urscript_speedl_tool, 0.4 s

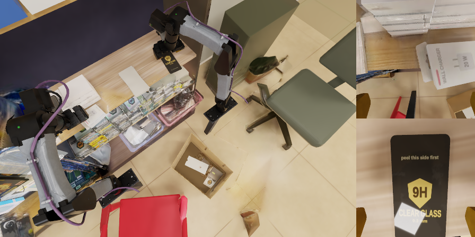R -54 674 619, -18 96 23, 88 5 48, 92. L -428 610 218, -27 90 35, 81 2 59, 93. Camera 1425, 0 93 36, 100 0 0

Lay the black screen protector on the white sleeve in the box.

speedl(in_tool([-0.012, 0.001, 0.042, -0.05, -0.12, -0.02]), a=5) # right
rq_move(0) # right
speedl(in_tool([0.000, 0.000, 0.000, 0.00, 0.00, 0.00]), a=5) # left
rq_move(0) # left
